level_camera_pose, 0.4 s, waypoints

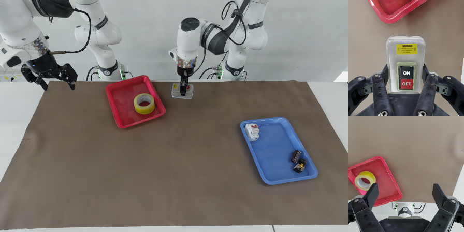R -389 523 494, 0 100 8, -100 0 -5, 89. L 63 731 694, 0 100 0, 13 0 99, 60. Camera 889, 2 81 59, 100 -2 0
R403631374500600508400500495089 L516683424500600500513500599060

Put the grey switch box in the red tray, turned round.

L477682433501600501566499575020
